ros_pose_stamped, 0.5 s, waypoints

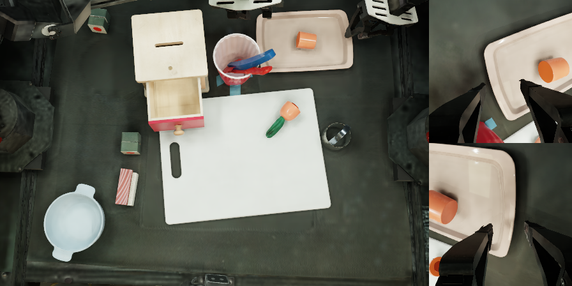R 242 -305 33, -5 43 -90, 15 -89 -44, 35. L 258 -76 76, 14 -38 -91, -16 -92 36, 37. Camera -195 8 864, 20 0 -98, 3 -100 0
right_pose: {position: {x: 0.2424, y: -0.3053, z: 0.0326}, orientation: {x: -0.971, y: -0.080, z: 0.006, w: 0.224}}
right_gripper: {position: 0.0352}
left_pose: {position: {x: 0.2584, y: -0.0761, z: 0.0763}, orientation: {x: 0.976, y: -0.065, z: 0.084, w: 0.191}}
left_gripper: {position: 0.0373}

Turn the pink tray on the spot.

right_pose: {position: {x: 0.2434, y: -0.2976, z: 0.0234}, orientation: {x: -0.973, y: -0.040, z: 0.016, w: 0.226}}
right_gripper: {position: 0.0344}
left_pose: {position: {x: 0.2582, y: -0.0762, z: 0.0762}, orientation: {x: 0.976, y: -0.066, z: 0.084, w: 0.191}}
left_gripper: {position: 0.0364}
